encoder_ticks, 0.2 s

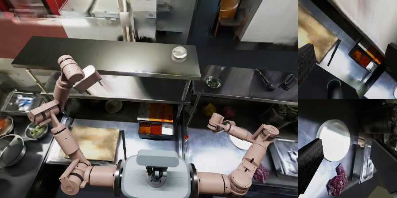R joints -17 46 4 -105 33 115 39, 459 -594 269, 33 -70 -63, 9 -64 76, 57. L joints -51 64 153 64 75 137 -94, 462 387 699, 32 -1 -95, 63 -74 22, 82. Camera -116 21 1449, 57 4 -82, 6 -100 -1
1859,2577,2098,856,2422,3351,2487,57,1473,2777,3790,2776,2899,3607,974,82

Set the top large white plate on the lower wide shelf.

1793,2592,2018,912,2353,3301,2522,55,1473,2777,3790,2776,2899,3607,974,82
